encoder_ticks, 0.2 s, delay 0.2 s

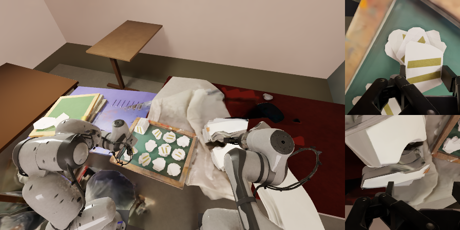R joints -4 -64 -8 -161 -2 126 -8, 348 -364 401, 49 2 -87, 2 100 3, 89. L joints 23 15 -25 -145 16 157 59, 454 266 37, 0 -1 -100, 97 24 0, 59. Camera -48 -64 1094, 62 3 -78, 3 -100 -1
2005,1321,1959,221,2023,3485,1956,89,2306,2218,1766,399,2228,3839,2718,59

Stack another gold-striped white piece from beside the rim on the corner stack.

2005,1321,1959,221,2023,3485,1956,89,2319,2214,1772,370,2238,3864,2742,43
